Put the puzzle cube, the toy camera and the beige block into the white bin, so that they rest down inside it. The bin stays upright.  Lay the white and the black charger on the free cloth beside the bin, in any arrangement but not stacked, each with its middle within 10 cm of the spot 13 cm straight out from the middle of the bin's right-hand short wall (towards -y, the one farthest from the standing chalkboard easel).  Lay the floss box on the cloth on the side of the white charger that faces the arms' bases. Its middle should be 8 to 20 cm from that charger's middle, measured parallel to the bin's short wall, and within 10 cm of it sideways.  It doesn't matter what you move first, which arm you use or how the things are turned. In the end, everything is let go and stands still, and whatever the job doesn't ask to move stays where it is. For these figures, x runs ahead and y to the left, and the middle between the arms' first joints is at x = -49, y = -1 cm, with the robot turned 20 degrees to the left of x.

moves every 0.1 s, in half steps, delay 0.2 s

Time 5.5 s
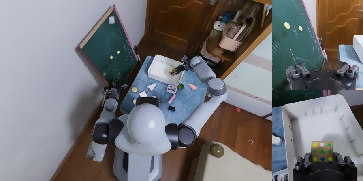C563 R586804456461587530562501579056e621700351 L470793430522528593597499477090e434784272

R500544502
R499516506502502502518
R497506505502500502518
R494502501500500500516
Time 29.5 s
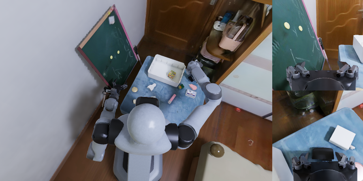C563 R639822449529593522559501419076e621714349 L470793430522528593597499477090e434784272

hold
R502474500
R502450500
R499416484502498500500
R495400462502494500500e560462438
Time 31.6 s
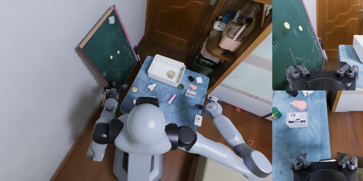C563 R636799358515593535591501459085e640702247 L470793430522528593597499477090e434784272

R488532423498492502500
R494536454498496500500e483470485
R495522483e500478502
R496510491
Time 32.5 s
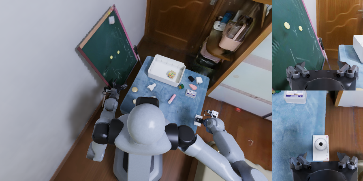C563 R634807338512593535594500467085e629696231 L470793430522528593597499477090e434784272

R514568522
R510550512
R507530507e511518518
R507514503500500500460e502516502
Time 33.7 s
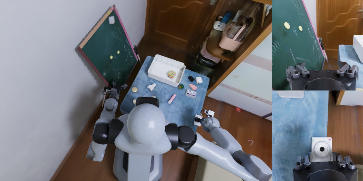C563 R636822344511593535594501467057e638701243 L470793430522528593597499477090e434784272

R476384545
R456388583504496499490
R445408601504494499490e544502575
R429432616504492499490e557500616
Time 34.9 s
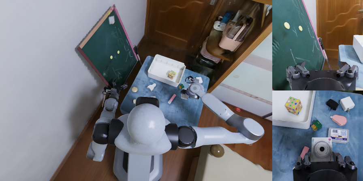C563 R603790394509593535596501474057e648702295 L470793430522528593597499477090e434784272

R433484624502496500490e451472637
R435484625500496498490e440466631
R437482625
R435484623502498500490
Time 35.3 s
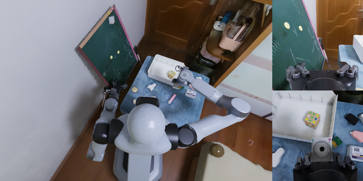C563 R587788418507593536597501478057e640700323 L470793430522528593597499477090e434784272

R435484623502498500490
R433492624500498500490
R433496624500498502490
R444534606502498502490
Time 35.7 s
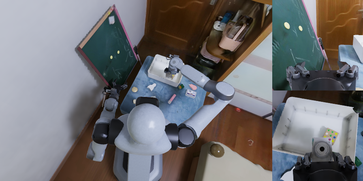C563 R573785443507593536598500481057e625698346 L470793430522528593597499477090e434784272

R457570589e412530563
R475614555498500498490e425542548
R491630538
R505626517498500498490
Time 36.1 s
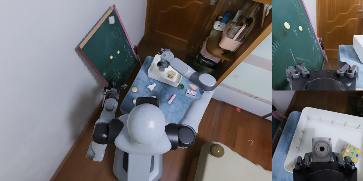C563 R560794462504593537599502484057e607703361 L470793430522528593597499477090e434784272

R505610505
R509570503e473510511
R504544501e477492510
R509512506502500498518
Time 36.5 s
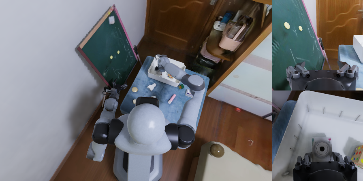C563 R559818465504593536599501484057e598712365 L470793430522528593597499477090e434784272

R505500505502502500518
R503496504502502500516
R502498502500500500506
hold
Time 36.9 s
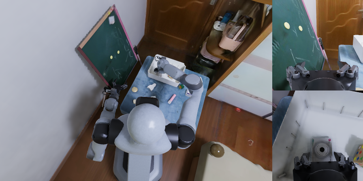C563 R559822466505593536599501484071e595712366 L470793430522528593597499477090e434784272

hold
hold
hold
hold
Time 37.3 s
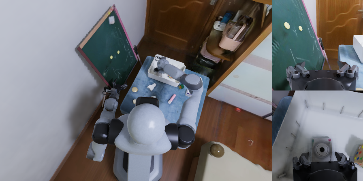C563 R559822466505593536599501484074e595711366 L470793430522528593597499477090e434784272

hold
R500472500
R500444500
R493398497502492500500
R486374488502482500500
R470372467504466501500
R458386445504454501500e554402460
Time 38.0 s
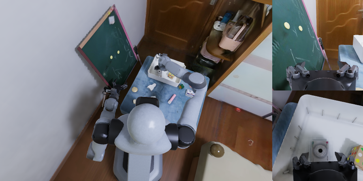C563 R560808465504593536599500487074e600704364 L470793430522528593597499477090e434784272

R439438409504444501500e551416456
R432478390506438499500
R426516369502432500500
R420522368502430502500e529462466
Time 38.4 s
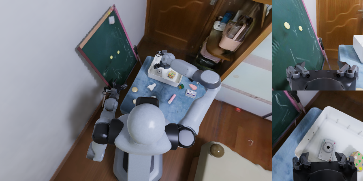C563 R551789454491591540598501521074e610687357 L470793430522528593597499477090e434784272

R422522370503430504500e514456475
R428522373502428502500
R430526372501430504500
R426526373501430504500e488472500
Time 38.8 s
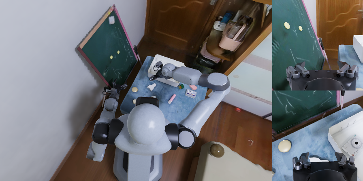C563 R535792429471590533575500566074e616681351 L470793430522528593597499477090e434784272

R428530373501434504500e473470511
R431532374501436504500
R436540379499446504500
R438542391498454502500
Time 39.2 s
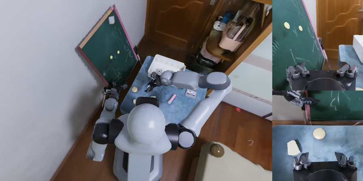C563 R520797404455588517535500594074e614677351 L470793430522528593597499477090e434784272

R455542421498468502500
R473538450498480502500
R492526477498492500500
R496510491
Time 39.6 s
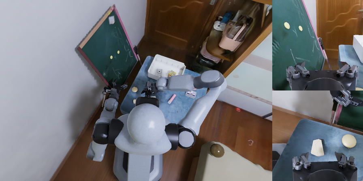C563 R510805387451587503507500600074e609679355 L470793430522528593597499477090e434784272

hold
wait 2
R482528499
R467554498500502500500
R461566497
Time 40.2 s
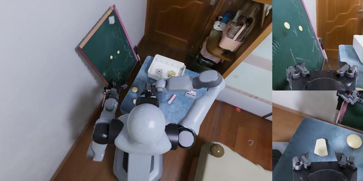C563 R509808385451587502505501600074e608682357 L470793430522528593597499477090e434784272

R464562500
R472542503
R482524503
R491510504502500502460
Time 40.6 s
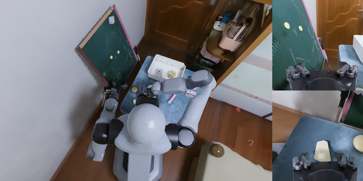C563 R503820384451587502505501600074e602690363 L470793430522528593597499477090e434784272

R494506501500500500460
R496502501500500500460
R498502500500500500460
R498500500500500500460
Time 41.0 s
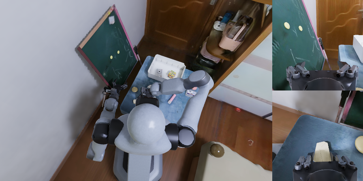C563 R501822385451587502505501600044e600692364 L470793430522528593597499477090e434784272

R498500500500500500460
R498474500500500500460
R500446500
R509404515500508502490
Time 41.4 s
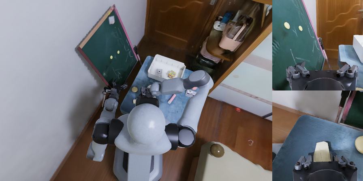C563 R501822385451587502505501600042e600691364 L470793430522528593597499477090e434784272

R519384527500516502490
R540388554502522502490
R557404571502524502490
R577434592502530500490
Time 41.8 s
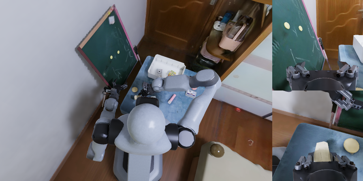C563 R504804389451587506514501599042e606681358 L470793430522528593597499477090e434784272

R583454603502532500490
R590478608500534500490
R593488611502536500490
R595496611502538500490e505496493
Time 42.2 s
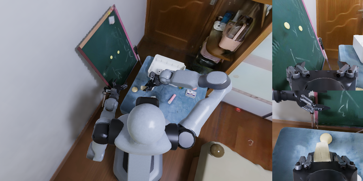C563 R519792407453587516534501594042e614675350 L470793430522528593597499477090e434784272

R595500609500538500490e498496500
R597500613502538498490
R595498613502538498490
R595500609500538500490
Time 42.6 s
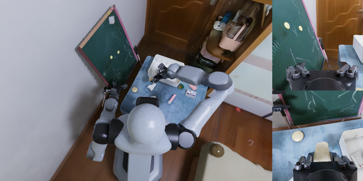C563 R537791428459587527557501582042e616676349 L470793430522528593597499477090e434784272

R595498611502538500490
R595500611502536500490e470510528
R593502609502534500490e461512533
R594522607502532498490
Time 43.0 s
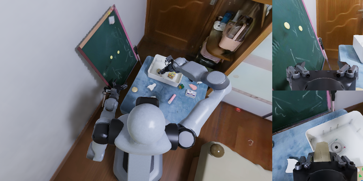C563 R556791450467587537577502564042e614680352 L470793430522528593597499477090e434784272

R593542601500532498490
R576578582500528498490
R559598569502526500490
R535608536500518500490
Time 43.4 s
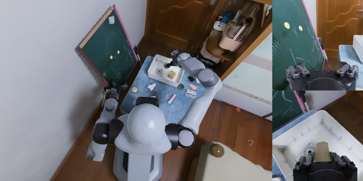C563 R573798470477587543589501545042e606688359 L470793430522528593597499477090e434784272

R519600517500510500490e461576523
R508566509e470546515
R507542503
R507516503502500498519
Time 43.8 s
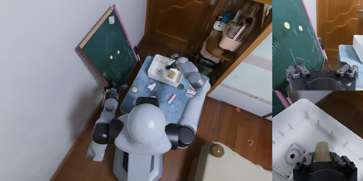C563 R579817477481587546593502536042e599704365 L470793430522528593597499477090e434784272

R500504502502500500519
R498500502500500500517
R500500500500500500506
hold
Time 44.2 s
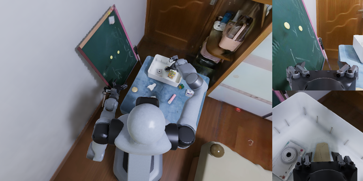C563 R580821477482587546594501535057e597707366 L470793430522528593597499477090e434784272

hold
hold
hold
R500470502
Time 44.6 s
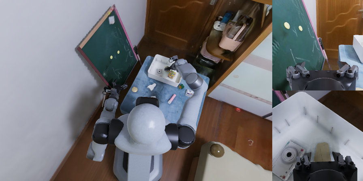C563 R580821477482587546593501536060e598706366 L470793430522528593597499477090e434784272

R500444500
R500400500
R497376492
R490364475500498500529
R484370456500498500529
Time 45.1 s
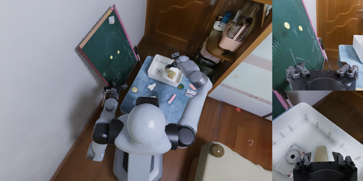C563 R580808477482587546594501535060e601696363 L470793430522528593597499477090e434784272

R476412425498498502521e535396447
R471448406498498502506e534410441
R482472424
R489470459
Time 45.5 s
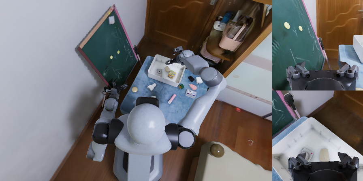C563 R578785468482586547594501535089e608677355 L470793430522528593597499477090e434784272

R494478489
R499494496e491486497
R499504496e490490502
hold
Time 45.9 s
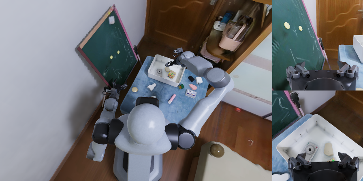C563 R576780460481587546594501535089e611669349 L470793430522528593597499477090e434784272

hold
hold
hold
hold
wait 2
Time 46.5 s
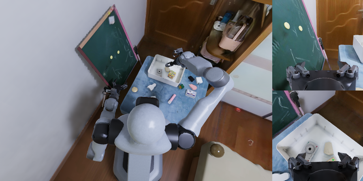C563 R576780460482587546593501536089e610668350 L470793430522528593597499477090e434784272

hold
hold
hold
hold
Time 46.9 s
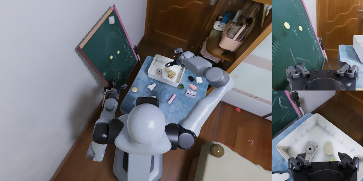C563 R576780460481587546593501536089e610668350 L470793430522528593597499477090e434784272

hold
hold
hold
hold
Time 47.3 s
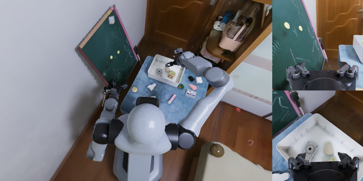C563 R576780460481587546593501536089e610668350 L470793430522528593597499477090e434784272

hold
hold
hold
hold
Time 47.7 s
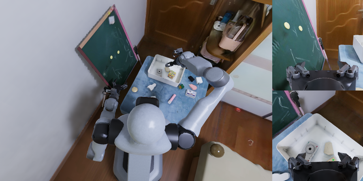C563 R576780460481587546593501536089e610668350 L470793430522528593597499477090e434784272

done
